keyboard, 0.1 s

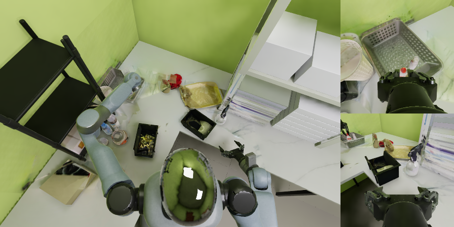R 357 1092 321, -27 60 75, 95 2 32, 103. L -286 1104 731, -27 87 41, 84 0 55, 24. Camera 1205, 1 90 43, 100 -1 0

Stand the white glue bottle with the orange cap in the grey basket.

L> f3 x24
